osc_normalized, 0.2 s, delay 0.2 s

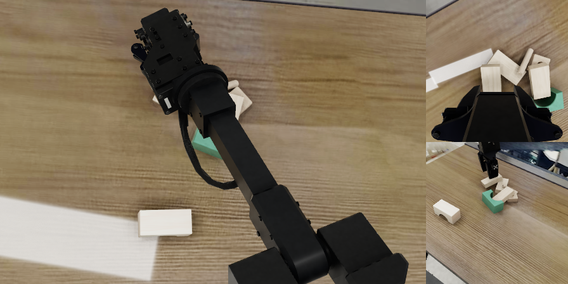R 381 101 54, 7 -19 -98, -53 -84 13, 44. Camera 150 199 725, 23 -20 -95, -4 -98 19

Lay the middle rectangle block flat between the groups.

[-0.003, -0.020, -0.027, -0.002, 0.006, -0.007, -0.55]
